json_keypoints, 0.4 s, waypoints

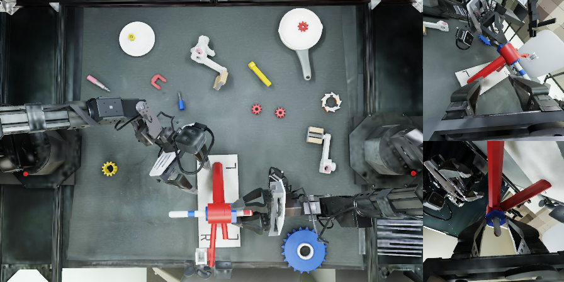R -147 -50 147, -5 100 -1, -77 -5 -63, 43. L -69 31 126, -66 -60 -45, -74 45 50, 61. Camera -21 -3 832, 6 1 -100, 0 -100 -1
{"right": {"points": [-141.0, -169.5, 148.1, -122.5, -48.1, 166.6, -171.5, -51.1, 126.7]}, "left": {"points": [10.2, 102.9, 180.1, -99.2, 48.9, 146.0, -38.8, 12.7, 105.9]}}

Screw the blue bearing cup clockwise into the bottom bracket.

{"right": {"points": [-139.7, -169.1, 147.2, -114.7, -47.4, 169.8, -176.4, -51.2, 121.0]}, "left": {"points": [10.2, 102.8, 180.1, -99.4, 49.0, 146.1, -38.6, 12.6, 105.8]}}
